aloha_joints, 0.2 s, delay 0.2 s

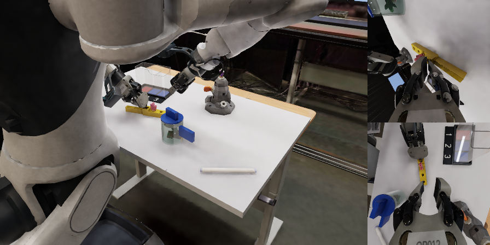R joints 5 -62 -36 -85 -21 -41 10, 394 3 94, -16 64 -75, 97 22 -1, 25. L joints 3 -48 53 -108 111 10 -6, 340 87 33, 26 -68 -68, -24 64 -73, 0. Camera -253 -539 490, 67 52 -53, 61 -79 0
[0.050, -0.840, 0.916, -1.888, 1.929, 0.167, -0.110, 0.00, 0.082, -1.075, -0.632, -1.490, -0.366, -0.716, 0.175, 0.20]

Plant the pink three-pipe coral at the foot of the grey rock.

[0.056, -0.840, 0.928, -1.883, 1.925, 0.153, -0.109, 0.00, 0.041, -1.113, -0.626, -1.480, -0.441, -0.726, 0.126, 0.21]
